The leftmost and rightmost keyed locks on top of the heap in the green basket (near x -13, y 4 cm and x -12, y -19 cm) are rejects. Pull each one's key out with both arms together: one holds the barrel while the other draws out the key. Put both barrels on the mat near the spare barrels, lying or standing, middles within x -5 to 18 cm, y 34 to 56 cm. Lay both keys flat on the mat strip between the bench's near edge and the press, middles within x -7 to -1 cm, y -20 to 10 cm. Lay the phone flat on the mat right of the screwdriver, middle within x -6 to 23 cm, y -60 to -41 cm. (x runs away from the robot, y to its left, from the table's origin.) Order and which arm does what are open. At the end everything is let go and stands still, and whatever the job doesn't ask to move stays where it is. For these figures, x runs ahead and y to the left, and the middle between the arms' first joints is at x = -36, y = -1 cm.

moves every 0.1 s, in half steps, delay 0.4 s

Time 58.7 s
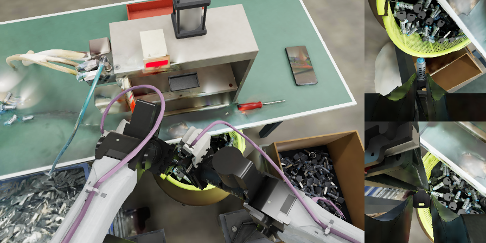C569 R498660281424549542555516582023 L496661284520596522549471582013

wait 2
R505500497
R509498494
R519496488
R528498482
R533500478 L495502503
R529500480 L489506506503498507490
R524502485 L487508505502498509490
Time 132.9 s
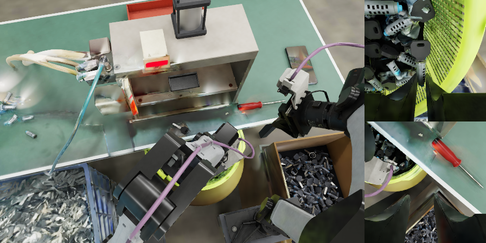C569 R561652310444571541561503579032 L515704276509599492551489414011

L475464501505502487490
L478460499504508482490
R491498496502496500500 L476460497502514474490
R482498490502492502500 L475460495500520469490
R456498474503480505500 L474464488501524465490
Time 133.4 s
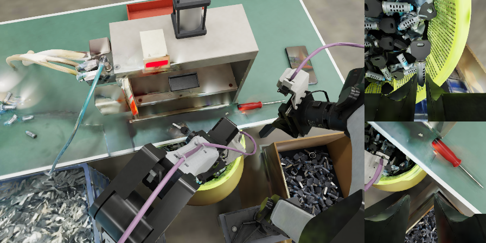C569 R561652310444571541561503579032 L515695280517599501551492414011

R435496461507472506500 L477468485502526464490
R439492469509472504500 L485480483498524471490
R436488466513470507500 L487486483500524471490
R429492460512466509500 L486488479501524467490
R431494461510468508500 L484488478502520470490
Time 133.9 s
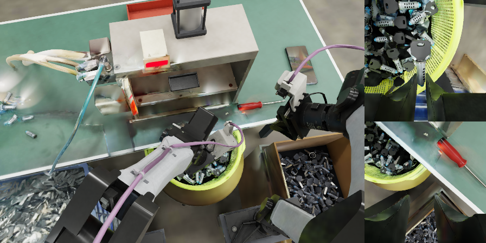C569 R558652307441571538558505581032 L511685282535593505544488411011

R431492459512464509500 L488484481505522466490
R428492452512462511500 L490484479506524462490
R437494458512468511500 L491488478505520468490
R438494456514466511500 L493488474506522464490
R431496448512462513500 L494484472508522461490
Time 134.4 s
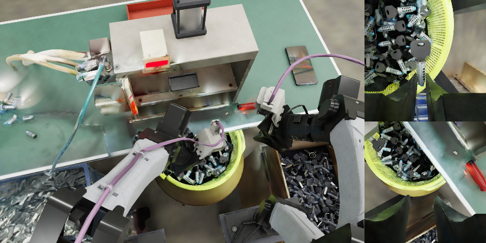C569 R546651299432568528540502592032 L507680283552585504532485406011

R444496457510468512500 L497490475507518467490
R446498458509466514500 L501486476510518461490
R441502451511460515500 L500484473514520456490
R434508447511456517500 L498482471514518452490
R439508452513460515500 L506480473518518455490
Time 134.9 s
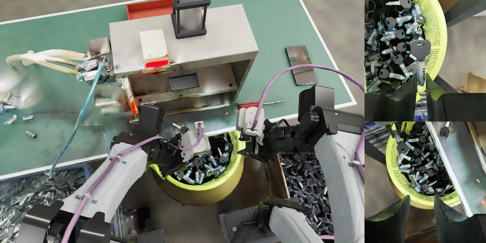C569 R534651290424563515518499598032 L503676282569573504520486403011

R454506468509472514500 L511484478514514462490
R461508479508482510500 L511488478511512468490
R466510487506488509500 L509492477506508473490
R468510485501492506500 L507496477501506476490
R473508484495496505500 L507500477498506479490
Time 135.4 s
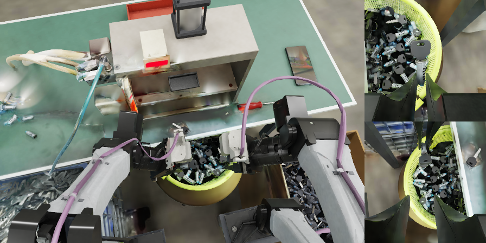C569 R524653280418557496492495600032 L502673280583555504510492401011

R477508485493500505500 L507504479496504483490
R480508488493502505500 L506506483495502487490
R480508488493502505500 L506508483492502488490
R480508488493500503500 L504510480490500490490
R484506488491500502500 L504510480492500490490
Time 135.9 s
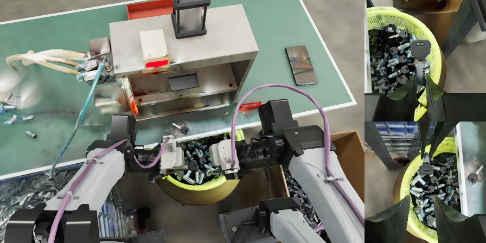C569 R518656279417555493484488598032 L502670279589545504505499400011

R490504490491502502500 L503506484493500492490
R491504492493502503500 L502502490495500495490
R491502492 L501502494
R493500492 L501504496
R493500492 L501504496
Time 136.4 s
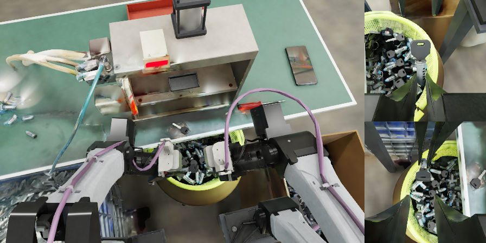C569 R515658278416554492484489598032 L503670278591541502503498400011

R493498494 L501502496
R495498495
R497498497
hold
hold
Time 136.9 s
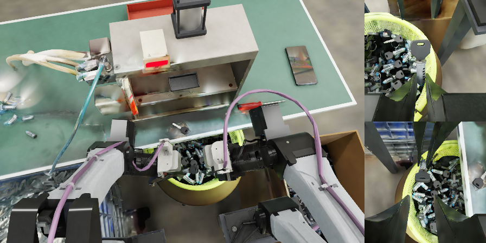C569 R515658278416554492485491598032 L503671277592539502503496400011

hold
hold
hold
R496502499
R492504500498502498500
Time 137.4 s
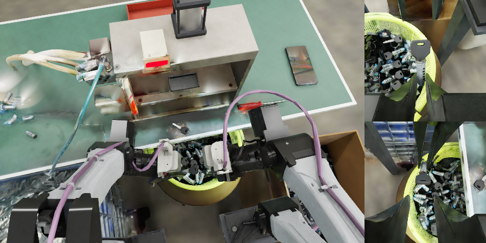C569 R514658277416553491485492599032 L503671277592539502503496400011

R484510499495506497500
R480516498489510494500
R489518496485510493500
R493520496484512490500
R494520501488512491500
R496518499490510490500
R498518500492508490500
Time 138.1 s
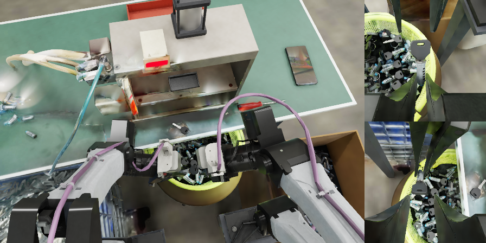C569 R510658277415552492484489598032 L503671277592539502503496400011

R495518503495508493500
R497516505497506493500
R498516502495506493500
R497516503497506493500
R499516504497506493500
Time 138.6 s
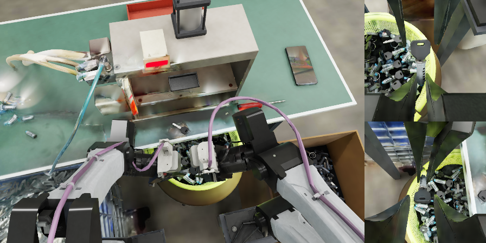C569 R507660277415552491486494599032 L503671277592539502503496400011

R503514505498506491500
R505512505498506491490
R505510507499506494490
R507510508499504494494
R505510505499504494500
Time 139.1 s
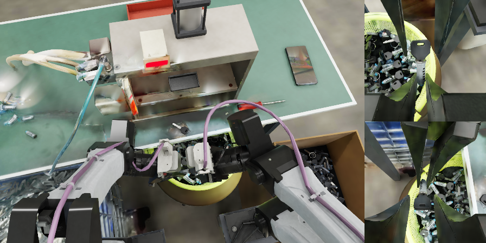C569 R505662276415552491487495599032 L503671277592539502503496400011

R505508505499504494500
R505506505501504494500
R505506505501504496476
R505506505501502496476
R505506505501502496478
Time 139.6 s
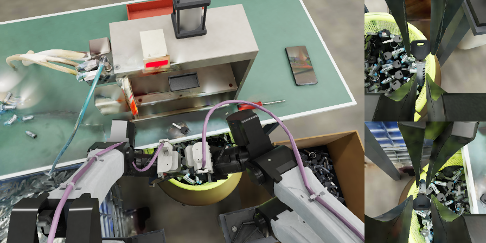C569 R505662276415553492488496599024 L503671277592539501503496400011

R503504505501502496478
R503502505502502498478
R503502505
R503502505
R503502503
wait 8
R504500501
R510494502
R513490505
R517486506
R519482506
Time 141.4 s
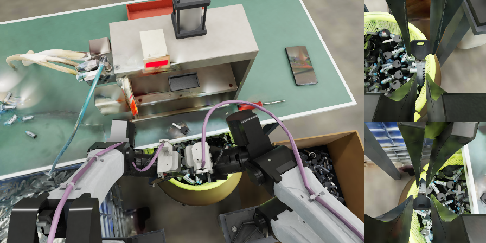C569 R505662276416553492488496599023 L503671277592539501503496400011

R523478507
R527472506
R527464508
R528464510 L491508504501498506490
R524472513506500501490 L485516505501498513490
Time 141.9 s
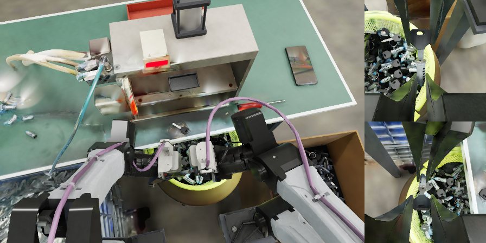C569 R508660276416554492488496599023 L503671276592539501503495400011

R513476517509498504490 L485518505501498515490
R490458520515494516490 L496510501502502509490
R480456518512494519490
R477456513510496521490
R475456511508496522490 L504496501
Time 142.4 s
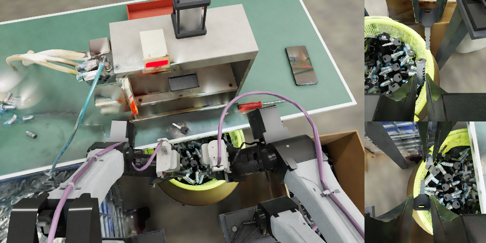C569 R517660275421560491491502600023 L503670276593537501504494400011

R475458511506498522490 L504496501
R475458511506498522490 L502496502
R476462505502498521490 L502496502
R478468499500498518490 L502496502
R482476496499498516490
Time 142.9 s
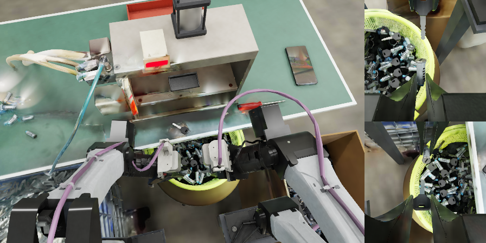C569 R518660276422562492489498599023 L502671276592540501504494400011

R487484495497498512490
R491490496496498507490
R496494499
R498500500
hold
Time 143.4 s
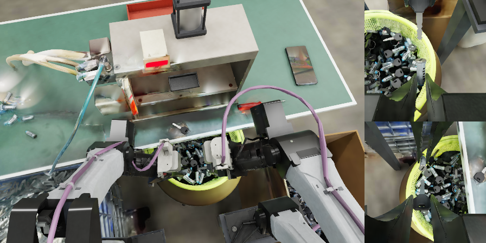C569 R516656278418557493488496599023 L502671277592540502504496400011

R502504498
R502504498
hold
hold
hold
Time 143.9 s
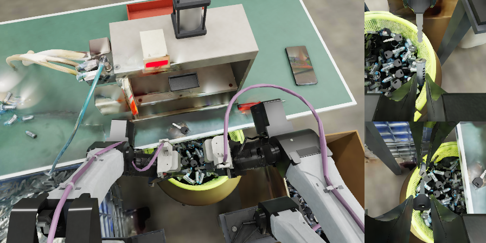C569 R515654278416554492488496599023 L503671277592540502504496400011

hold
L494498499498494502490
L488496499495490505490
L473492494489480512490
L457492489484470519490
L446496486478462524490
L441504479472456527490
L436508482470452526490
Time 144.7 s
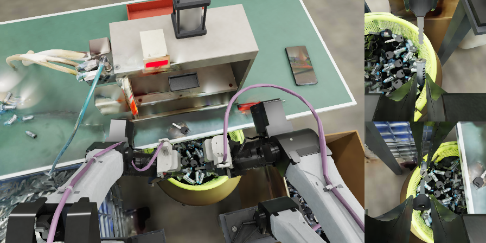C569 R515655278416554492488496599023 L502669278592540504505497400011

L434508484470450526490
L431508487470450524490
L428506491470450524490
L425502496473448523490
L421492506478448524490
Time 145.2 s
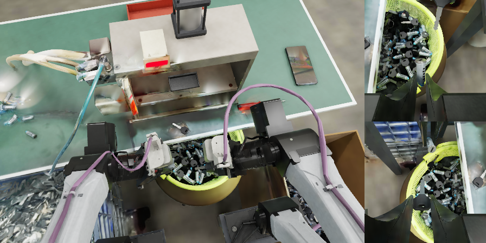C569 R515655278416554492488496599023 L492663278583551523529494405011

L416482511482448525490
L414480508483448523490
L411480505485448523490
L409480505485446523490
L407478503485446521490
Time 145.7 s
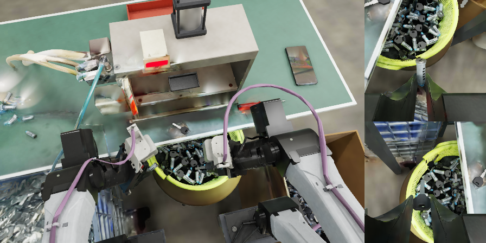C569 R515655278417555492488496599023 L480661277567565537558487420011

L406476500485446521490
L402476499485446521490
R500502502500502502490 L400476499486446519490
L427486497487460514490
R496508518499508504490 L425492496487460514490
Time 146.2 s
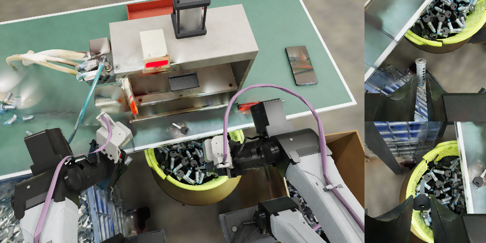C569 R515655278417555492488496599023 L464655279544574550581490443011

R493514533500514508490 L417492495485458513490
R495516525494514509490 L427492497487462512490
R496528528485520513490 L423492496487462512490
R494532546488526518490 L415492496488458510490
R494530538484524517490 L421492497488462510490
